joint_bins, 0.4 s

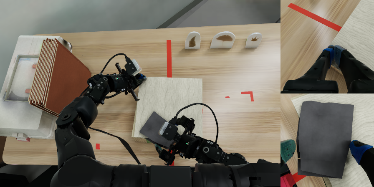R joints 4 37 -65 101 16 -3 -20, 188 15 92, 43 62 -66, 85 -52 6, 83. L joints -48 -23 74 29 -32 -41 -15, 402 85 91, 40 -70 -59, -87 -49 -1, 0. Camera 1 5 928, 37 10 -92, 2 -99 -11

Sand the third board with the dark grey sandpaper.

114 158 141 135 135 135 150 134 127 129 128 125 129 127 127 0
